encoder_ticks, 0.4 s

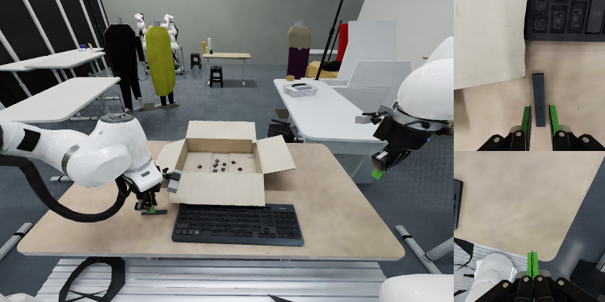R joints -1 -44 -9 -148 -6 104 -24, 314 -474 214, 0 0 -100, 34 -94 0, 0. L joints -28 -23 -2 -161 0 138 59, 311 233 44, 0 0 -100, -100 -7 0, 25. Camera -53 -23 574, 79 -1 -61, 0 -100 2
2035,1549,1947,359,1978,3233,1777,0,1724,1788,2022,221,2048,3616,2715,25

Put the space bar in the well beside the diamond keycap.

2035,1549,1947,359,1978,3233,1777,0,1727,1796,2023,216,2053,3632,2715,25
